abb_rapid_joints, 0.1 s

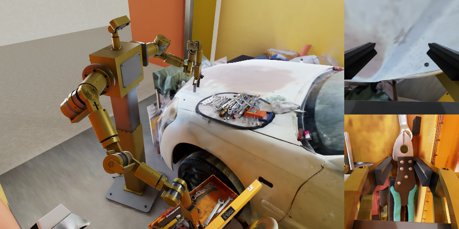R joints -52 53 72 -33 45 58 -71, 624 -501 -341, 26 4 -97, 86 -46 21, 45. L joints 33 50 -63 -115 -78 134 -70, 349 470 -34, 0 -3 -100, -2 -100 3, 91. Camera 695 -1069 787, -28 78 -56, 94 34 0
T_ROB_R: MoveAbsJ [-51.7,53.5,71.8,-32.5,44.9,58.2,-71.0], vmax, fine, tool0;
T_ROB_R: g_MoveTo 44.7;
T_ROB_L: MoveAbsJ [33.4,50.2,-62.9,-114.5,-78.2,134.3,-69.6], vmax, fine, tool0;
T_ROB_L: g_MoveTo 91.0;

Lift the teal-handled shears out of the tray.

T_ROB_R: MoveAbsJ [-52.1,53.2,71.8,-32.9,45.1,58.2,-70.8], vmax, fine, tool0;
T_ROB_R: g_MoveTo 46.1;
